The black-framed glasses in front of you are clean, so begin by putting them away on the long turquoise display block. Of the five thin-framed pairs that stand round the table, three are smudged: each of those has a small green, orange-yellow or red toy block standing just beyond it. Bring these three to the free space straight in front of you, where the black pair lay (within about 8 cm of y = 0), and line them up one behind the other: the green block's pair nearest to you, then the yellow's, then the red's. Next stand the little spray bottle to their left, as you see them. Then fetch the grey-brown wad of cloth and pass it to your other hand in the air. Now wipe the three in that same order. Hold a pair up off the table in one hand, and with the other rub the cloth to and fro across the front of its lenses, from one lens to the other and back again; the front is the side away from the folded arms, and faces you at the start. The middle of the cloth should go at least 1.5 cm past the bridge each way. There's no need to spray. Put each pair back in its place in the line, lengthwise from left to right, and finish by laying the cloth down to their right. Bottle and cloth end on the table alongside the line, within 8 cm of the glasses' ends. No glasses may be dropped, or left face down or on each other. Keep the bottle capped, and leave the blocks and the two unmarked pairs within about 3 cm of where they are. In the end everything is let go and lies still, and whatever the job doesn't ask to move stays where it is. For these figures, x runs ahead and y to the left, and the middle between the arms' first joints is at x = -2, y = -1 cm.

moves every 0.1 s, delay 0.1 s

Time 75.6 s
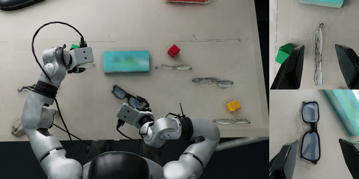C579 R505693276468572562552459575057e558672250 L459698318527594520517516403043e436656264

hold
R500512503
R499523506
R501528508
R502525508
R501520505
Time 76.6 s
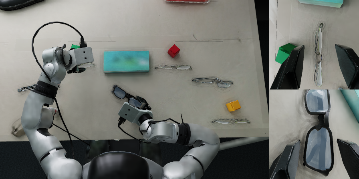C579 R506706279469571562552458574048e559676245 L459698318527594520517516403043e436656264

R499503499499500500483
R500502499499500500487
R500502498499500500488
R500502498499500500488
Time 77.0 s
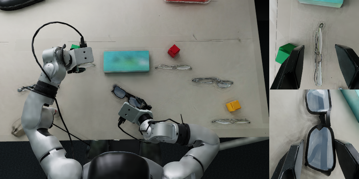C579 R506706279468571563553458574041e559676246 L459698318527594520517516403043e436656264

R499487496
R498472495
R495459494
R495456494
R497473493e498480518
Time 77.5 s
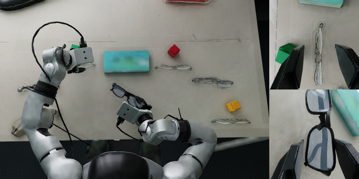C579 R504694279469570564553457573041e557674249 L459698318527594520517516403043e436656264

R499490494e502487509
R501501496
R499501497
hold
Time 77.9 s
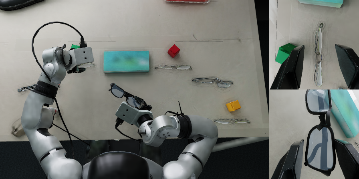C579 R504692277469571563552458574041e557670253 L459698318527594520517516403043e436656264

hold
hold
hold
R500500515500494500490
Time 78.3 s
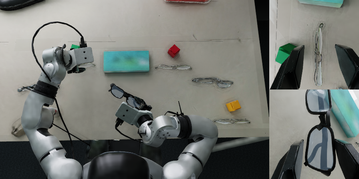C579 R504692277469572562552458574041e557670253 L459698318527594520517516403043e436656264

R501499530500487500490
R506496536503490499490
R507494540504490499490e515475500
R503495541503486500490e514469503
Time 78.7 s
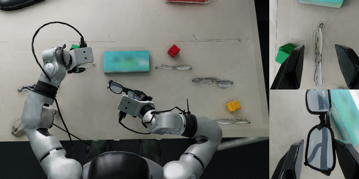C579 R505692286459573554541461583041e560667252 L459698318527594520517516403043e436656264

R501497536503487500490
R499499533502486500490
R500498537502484500490
R503497535503488500490
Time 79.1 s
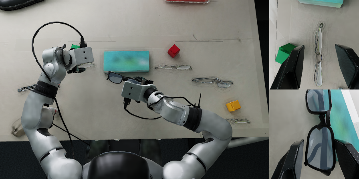C579 R505692298449573547526461588041e562659254 L459698318527594520517516403043e436656264

R504498536502487500490
R502497537502485500490
R502495535503487500490
R504499531503489499490
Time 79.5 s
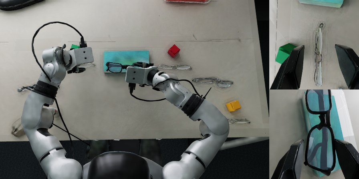C579 R506693310442572538511461591041e558658257 L459698318527594520517516403043e436656264

R504501527502490500490
R504500526502491500490
R505498518502495500490
R504501511
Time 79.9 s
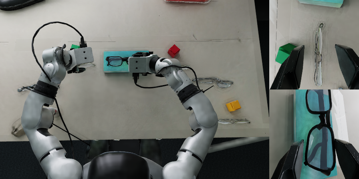C579 R507694317438572532502461592041e553659261 L459698318527594520517516403043e436656264

R503504507
R500505506
R501506505
R501504504
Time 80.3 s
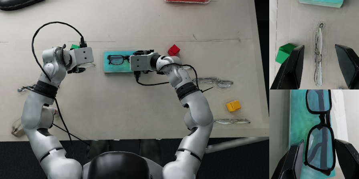C579 R508697319438572532501460592041e550661262 L459698318527594520517516403043e436656264

R501504504
R500504504
R500504504
R500501504501500500514
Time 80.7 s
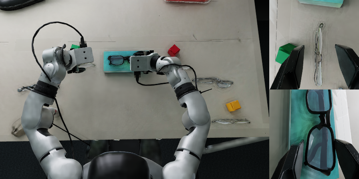C579 R508700319438572532500460592041e549662263 L459698318527594520517516403043e436656264

R500499503501500500512
R501498502501500499507
hold
hold
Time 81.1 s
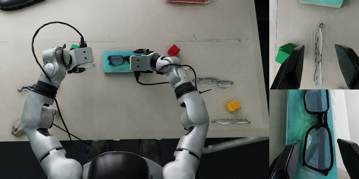C579 R508700320437571532500459591052e548662263 L459698318527594520517516403043e436656264

R502499502
R502499502
R501499502
hold
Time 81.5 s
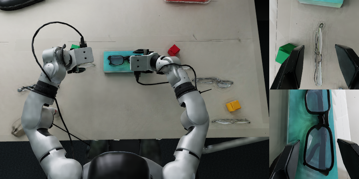C579 R508700320438571532500459591052e548662263 L459698318527594520517516403043e436656264

hold
hold
hold
R499486498 L500509502
R499473496 L500519504
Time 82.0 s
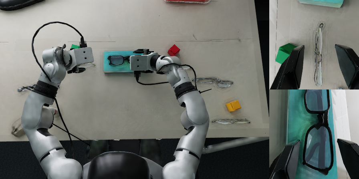C579 R508699320439572532500459591052e548661263 L459698318528594520517516403043e437656264

R498463494 L499526504
R496460493 L498528502
R496473496 L498525501
R496486498 L498523500
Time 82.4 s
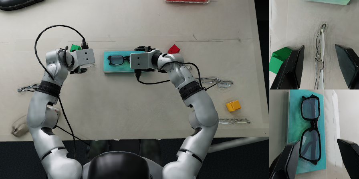C579 R508688318440573532499459591052e553656262 L460707320528594520517516403043e439660264

R497494500 L499519500
R497494500 L499516499
R497494500 L499511499499501501460
R497494500 L499507498499501501460
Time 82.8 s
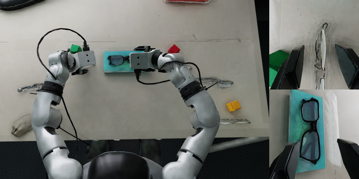C579 R508688318440573532499459591052e553656262 L459711320528594521517516403035e441661265

R499495501 L499505498499501501473
R500497501 L500503498499501501490
R501498501 L500504498499501501491
L500503498499500501491
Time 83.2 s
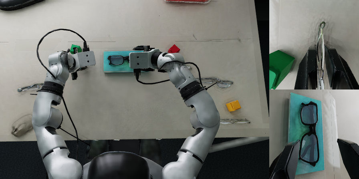C579 R508687318438572532500459591052e553655262 L459712320529594521517516403010e441662265

L500490498
L500480497
L501473498
L503480500
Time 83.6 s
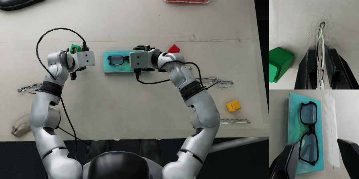C579 R508686318438572532500459591052e553655262 L458707319526595519517515403010e439660264

L503482501
L502482501
L502481502
L503484501
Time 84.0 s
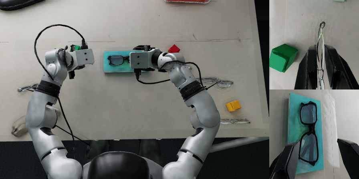C579 R508686318438572532500459591052e553655262 L459703319526595519516515402010e438658264

L502485501
L502486502
L502486502
L502487501
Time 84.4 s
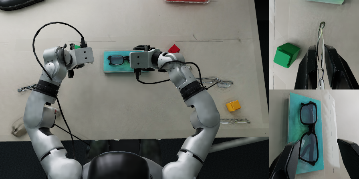C579 R508686318438572532500459591052e553655262 L459700318526595519516515402010e437657264

L502488501
L502491502
L502493502
L501494502
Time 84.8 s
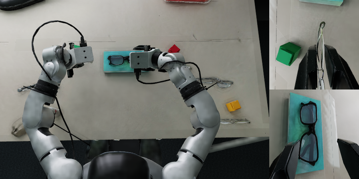C579 R508686318438572532500459591052e553655262 L459698318526595519516515402010e437656264

L501494502
L501494502
L501496502
L501497501
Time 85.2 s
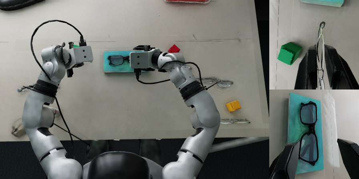C579 R508686318438572532500459591052e553655262 L459697319527594519517515403010e437655264

hold
hold
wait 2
R511501491499501499500 L511500490500502500491
R523502483498502498500 L522501479499503500491
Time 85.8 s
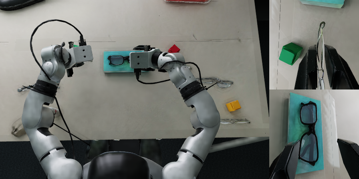C579 R509686318438572532500459591052e554655261 L460696318527594520516516403010e437655264

R529504476497502497500 L529502472499504500491
R515503482497500498500 L521502480
R515502482497500498500 L520501480499502500491
R521504480497501498500 L523502477498501500491
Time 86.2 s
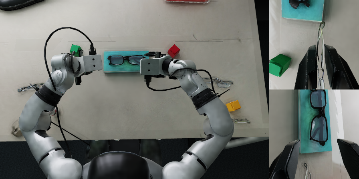C579 R518686311442575532501461592052e563653254 L468696310528594518512515402010e434657262

R529505476497502497500 L528502471498502500491
R516503483 L519503479
R516502483498500499500 L521504478498502500491
R521503481497500498500 L524505475498503500491
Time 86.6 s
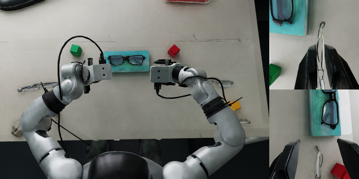C579 R526687305445578531501464593052e568650248 L476695302529594516510514401010e435658262

R530504477496501497500 L529505470497504500491
R517503483497500498500 L519505479
R517503483498500498500 L518505479498501501491
R522504480497501498500 L523503476499502501491
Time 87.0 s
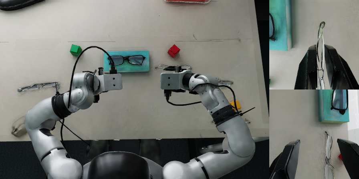C579 R534688299448580529501466594052e571648242 L484696294530595512506511401010e438660264

R530505476497502497500 L529503470498504500491
R518503483 L518503481
R518503483497500498495 L517504481
R524504479496501498495 L521504480499503500491
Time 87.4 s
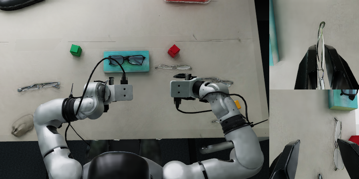C579 R542688292451583529502468595051e574644236 L492696286531595509502509400010e443661266

R521505483497502498500 L518503482500502501491
R520506482497501498500 L516503483500501502491e511476511
R525507479496502497500 L518506481e513475512
R534508473495503496500 L522510466494502501491e517485509
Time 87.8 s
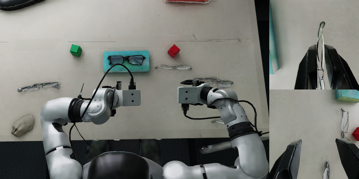C579 R551688286455585527502470595047e574640230 L499697282530595513499514401010e449660268

R534507474495502497500 L522512464493502500491
R534507474495502497500 L515515475494502499491
R535507473495503497500 L506519488496501500491
R535507472495503496500 L503522494
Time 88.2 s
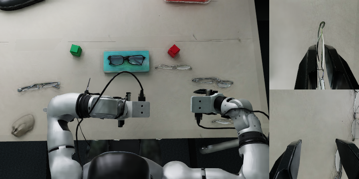C579 R560689278458587525502473596047e574636226 L504700273531595507496509400010e453658270

R536507471495503496500 L503522498
R536507471495504496500 L502522499e499498500
R535507472495504496500 L501521500e499496501
R526506480496503497500 L500517498
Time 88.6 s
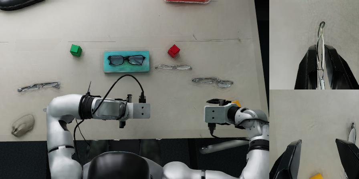C579 R571690270463590523503477597047e573634224 L505706273531595507496508400010e452659270

R522505482496503497495 L501512497
R521505482496503497495 L500509499
R521506481496503498500 L500508499
R520505483496503498500 L500508498e501497501
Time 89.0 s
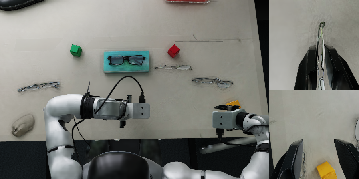C579 R577690266465591522503477597043e573634223 L505709273531595506496508400010e452658270

R516505484496503498500 L500507499e502496501
R513506486496503498500 L500506498
R512506486496503498500 L500506497
R513505487496503498500 L500505498
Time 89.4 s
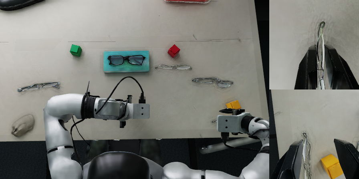C579 R580690263467592522503478598043e574634223 L505710273531595506496508400010e452657270

R512506487496503499500 L500505498
R512506487496503499500 L500505498
R509505488496503499500 L500505498499499501527
R507505490496503499500 L500504498499499501527
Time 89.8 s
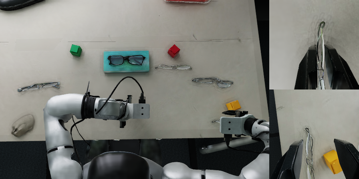C579 R583690262467592522504478598043e574635223 L505710273531595507496508400014e452657270

R506505490496503499500 L500504498499500501519
R506505491496503499500 L500503498
R506505491496502498500 L500502498
R506505491496502498500
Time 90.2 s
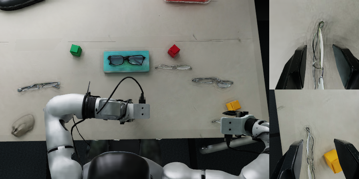C579 R583690261467592521504479598043e574635223 L505711272530595506497507400036e452658270

R505504493497502499500
R504502494
R502501497
hold
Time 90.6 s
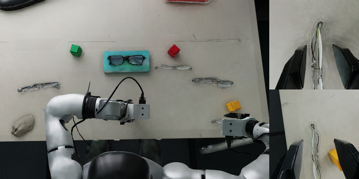C579 R584692259469593519506482598043e574636224 L505712272530595505496507400036e453657270

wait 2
R500510501500498500500 L500485500
R501519501500497500500 L500471499
R502526501499497499500 L501459496
R502526500 L500457496
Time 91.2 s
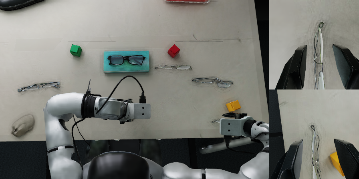C579 R584697260467593519504481598043e575639225 L505704273530595507496508400036e453654271

R502523501 L500472496e498473502
R502521501 L500487497e497480501
R502517501 L499498498
R502513500 L499501497
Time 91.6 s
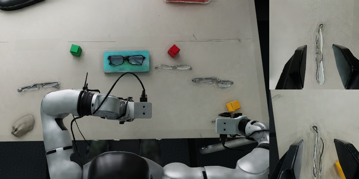C579 R584703261467593519503481598043e575644227 L505697272530595507496509400036e453647272

R502508499500499499460
R500504498500499500460
R500502498499499500474
R499502499499499500493
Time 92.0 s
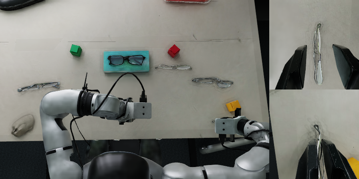C579 R584706261468593519503481598008e576646228 L505697272530595506496507400036e453647272

R500502499499500500493
R499502500499500500493
R499489498
R499479496
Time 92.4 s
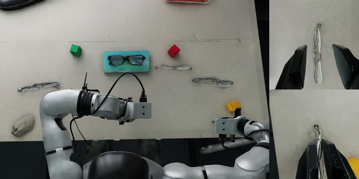C579 R585705261468593518503482598008e576646227 L505697272530595506496507400036e453647272

R499473496
R500481500 Le499492500
R499484501 Le499492500
R499484501
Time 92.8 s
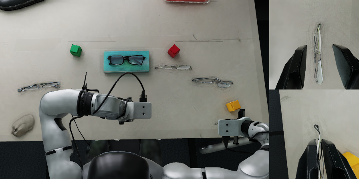C579 R584699259468593516502484599008e575640226 L505697272530595506496508400036e453646272

R500483501
R500485502
R500487502
R500487502
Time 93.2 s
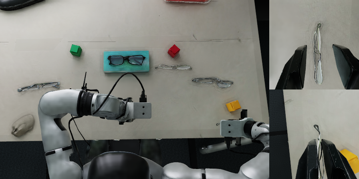C579 R584695258468593516503484599008e575638224 L505697272530595506496507400036e453645272

R500488502
R500488503
R500489503
R500492503
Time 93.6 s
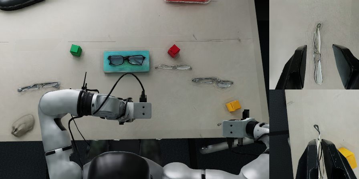C579 R584692258468593516503484599008e574636224 L505697272530595506496507400036e453645272

R500495503
R500496503
R500496503
R500496503
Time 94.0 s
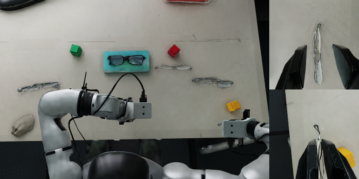C579 R584691258468593516503484599008e574636224 L505697272530595506496507400036e453645272

R500497502
R500498502
hold
hold
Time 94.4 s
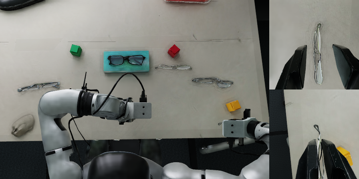C579 R584690259468593517503482598008e574635223 L505697272530595506496507400036e452644272

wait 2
R486500503 L488493500500498500500
R472500506 L476487500499497500500
R461502507 L469482499499497499500
R470505505 L480487498
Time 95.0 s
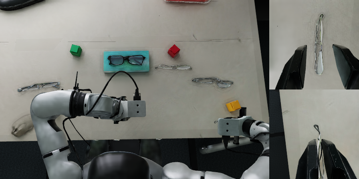C579 R579689261468593519504481598008e572631222 L499694273529595507500507400036e447643270

R470504506500500500493 L479489498500500499506
R467503507 L474491499499499499506
R459502508 L466490502500497500500
R470503506 L478493500e479491483
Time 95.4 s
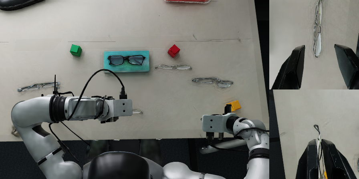C579 R567690263468593520505481598008e571627220 L489690273530595506504505400042e437639265

R470502506 L478494501500499500500e480491480
R467501508 L473495500499498499500
R459501510501500499493 L464495501499497500500
R470501507 L476497500
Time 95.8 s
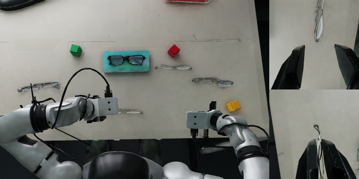C579 R556690266469593519505481598008e570627220 L479687273530595506508504400042e428636256

R469502506 L476497501500499501506
R465501508 L472497500499498500506
R457501510 L463495501499496500500
R471500507 L475498500
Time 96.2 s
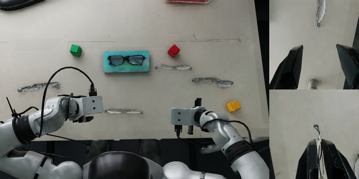C579 R544691269468593520505481598008e572630222 L468685274530595507512503401047e422634246

R473500507 L475497501499499501500
R468499508 L470496502498498501500
R459499509501500500493 L461495503498496501500
R475500506 L473498502
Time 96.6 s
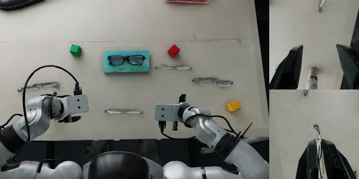C579 R532691272467592520505481598008e574639230 L458682274531595506514502401047e419633236

R477501507501502497493 L472498502499498501506
R471500509 L468498501499497500506
R460500509 L460497501498495501500
R478502506 L472499501498497501500
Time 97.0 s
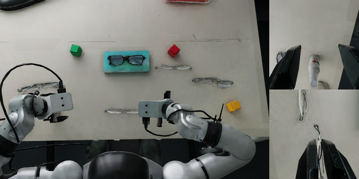C579 R520690275467592520505480598008e570649244 L448680275531595507517501402053e418632229

R478502507 L471502501498497501500
R472500510502502499493 L466505500498497501500
R460499510 L459506500498495501500
R475498511503502499493e471505522 L470505500499497501500
